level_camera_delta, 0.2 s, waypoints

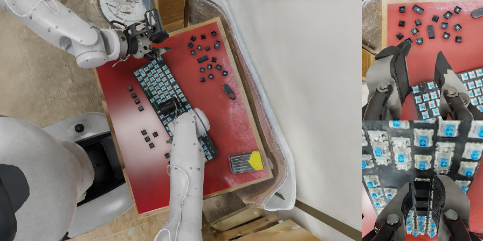R 27 1029 40, 1 100 1, 85 -1 53, 20. L -47 855 302, 79 57 23, 28 -1 -96, 23. Camera 1068, 0 100 7, 100 0 0

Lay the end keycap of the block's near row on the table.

R500501499499500500482 L500500500500500500499
